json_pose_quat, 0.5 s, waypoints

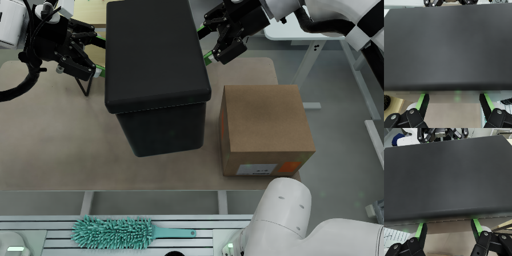R 359 -236 421, -12 80 -59, 99 15 0, 82. L 330 -43 419, 12 -80 -59, -99 -14 0, 82. Camera -99 -217 839, 52 -1 -86, -1 -100 0
{"right": {"position": [0.359, -0.236, 0.421], "rotation": [0.345, -0.582, -0.674, -0.296], "gripper": 0.082}, "left": {"position": [0.330, -0.043, 0.419], "rotation": [0.295, 0.675, -0.584, 0.341], "gripper": 0.082}}

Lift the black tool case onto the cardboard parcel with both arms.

{"right": {"position": [0.351, -0.296, 0.446], "rotation": [0.346, -0.592, -0.658, -0.310]}, "left": {"position": [0.333, -0.117, 0.447], "rotation": [0.309, 0.659, -0.594, 0.342]}}
